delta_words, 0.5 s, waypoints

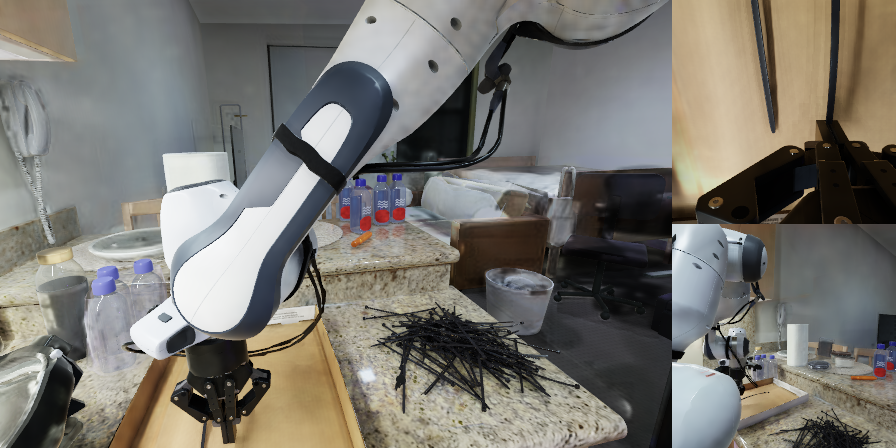R -158 395 373, 3 100 -1, 99 -2 15, 4. Camera 426, 0 25 97, 100 2 0

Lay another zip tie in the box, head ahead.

R left 3 down 10 near 1 ccw 1 tipleft 1 close 3
